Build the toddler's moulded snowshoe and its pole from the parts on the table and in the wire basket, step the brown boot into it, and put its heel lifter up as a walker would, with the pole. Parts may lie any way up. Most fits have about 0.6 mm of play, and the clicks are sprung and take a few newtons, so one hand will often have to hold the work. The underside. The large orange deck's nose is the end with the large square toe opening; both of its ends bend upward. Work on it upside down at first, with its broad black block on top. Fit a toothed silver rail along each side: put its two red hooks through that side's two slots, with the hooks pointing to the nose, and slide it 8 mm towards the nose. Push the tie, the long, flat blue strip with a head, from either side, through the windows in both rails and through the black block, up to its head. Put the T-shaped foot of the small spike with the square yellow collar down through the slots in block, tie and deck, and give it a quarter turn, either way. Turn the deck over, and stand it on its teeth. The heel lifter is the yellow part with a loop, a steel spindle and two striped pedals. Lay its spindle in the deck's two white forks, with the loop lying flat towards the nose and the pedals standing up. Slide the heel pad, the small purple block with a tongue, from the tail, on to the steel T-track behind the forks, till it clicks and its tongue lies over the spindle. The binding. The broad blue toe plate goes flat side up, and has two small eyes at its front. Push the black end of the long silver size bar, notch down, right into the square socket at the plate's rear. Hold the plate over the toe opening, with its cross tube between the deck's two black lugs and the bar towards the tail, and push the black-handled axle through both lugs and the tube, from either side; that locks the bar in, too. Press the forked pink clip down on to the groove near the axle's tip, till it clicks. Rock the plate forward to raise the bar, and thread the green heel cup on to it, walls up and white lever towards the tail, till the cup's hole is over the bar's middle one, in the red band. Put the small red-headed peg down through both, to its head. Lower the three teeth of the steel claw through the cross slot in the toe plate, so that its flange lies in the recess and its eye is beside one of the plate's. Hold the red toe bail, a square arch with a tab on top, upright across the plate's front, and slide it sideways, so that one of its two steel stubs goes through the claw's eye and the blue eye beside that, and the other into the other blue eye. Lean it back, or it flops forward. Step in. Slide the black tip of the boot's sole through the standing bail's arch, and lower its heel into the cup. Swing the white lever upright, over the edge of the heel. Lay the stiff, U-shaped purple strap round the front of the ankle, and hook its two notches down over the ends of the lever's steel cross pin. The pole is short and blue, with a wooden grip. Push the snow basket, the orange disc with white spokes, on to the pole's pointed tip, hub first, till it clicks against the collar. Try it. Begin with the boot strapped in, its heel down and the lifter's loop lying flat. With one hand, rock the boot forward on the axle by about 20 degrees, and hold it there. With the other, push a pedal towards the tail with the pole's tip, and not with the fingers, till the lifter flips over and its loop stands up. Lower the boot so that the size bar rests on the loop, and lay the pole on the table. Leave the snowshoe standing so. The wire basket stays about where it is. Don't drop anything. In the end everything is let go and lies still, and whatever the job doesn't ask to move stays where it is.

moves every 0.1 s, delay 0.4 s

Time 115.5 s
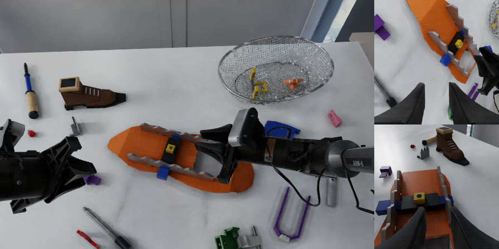C557 R508637334414531540542500591026 L459619304552577537572437531027

R592492489482550505500 L548521535512521533500
R587499472478549509500 L544524534514516528500
R570509451474544516500 L527532526509508518500
R555515438472540521500 L512537519504503509500
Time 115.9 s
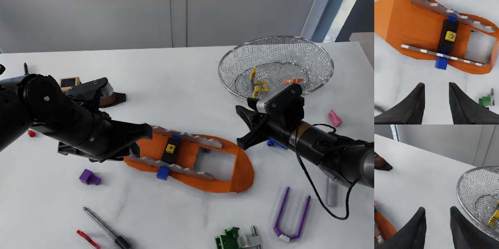C557 R533627348449536578583497555026 L476622315532593519595469493027

R528518428471534529500 L502527510501500503500
R506519423471529534500 L500513508
R483513427475521538500 L500504505
R479507448484513530500 L499503504
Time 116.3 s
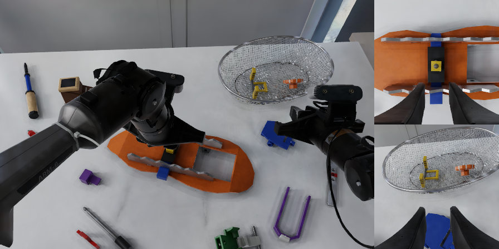C557 R560626340490554583599512503026 L489631325509596525596499472027

R466501451486510534500 L499503503
R455490454489507538500 L499503503
R445482452490505543500 L499503502
R448478462494501539500 L499502501
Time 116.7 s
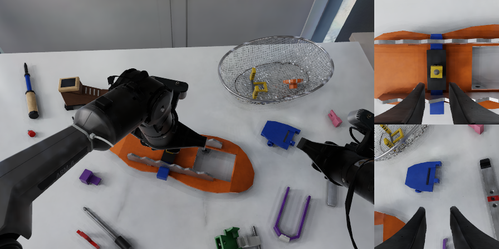C557 R563631318492575565585539465026 L490635326508597525596500472027

R456476471498500532500
R474483483500499519500
R487491491500500509500
R495498495500499503500
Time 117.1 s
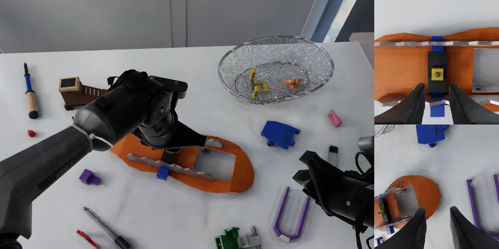C557 R550628303466575557560564451026 L490636327508596526596500472027

R498500496
R498500496
R498500496
R499500496
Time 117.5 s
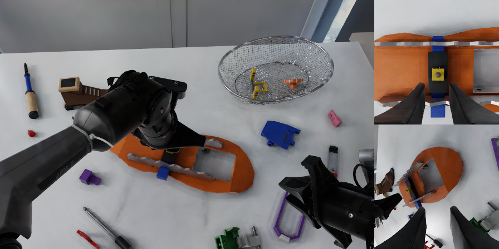C557 R542622298452567556545574450026 L489636327508596526596500473027

R499500498
hold
hold
hold
